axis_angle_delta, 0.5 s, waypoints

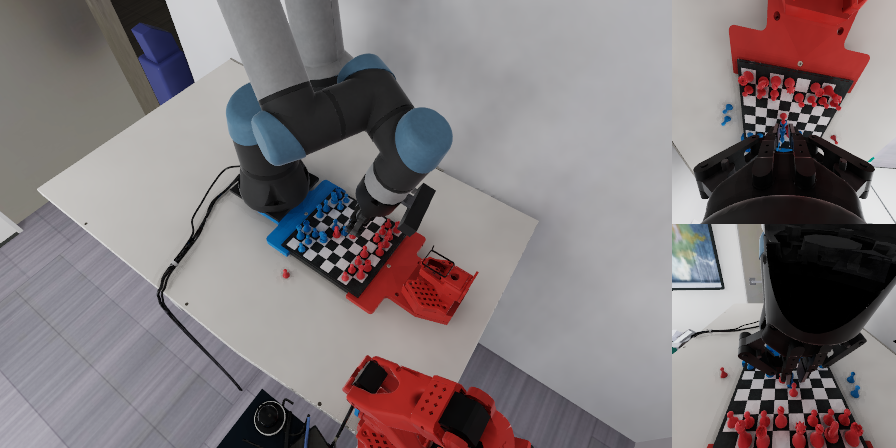R 205 4 72, -33 -5 -94, 15 -99 0, 16. Camera 434 -363 720, -33 44 -83, 81 58 -1

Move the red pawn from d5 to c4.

position: -0.1 0.1 -1.8; rotation: 0.38 0.83 -0.42 0.2
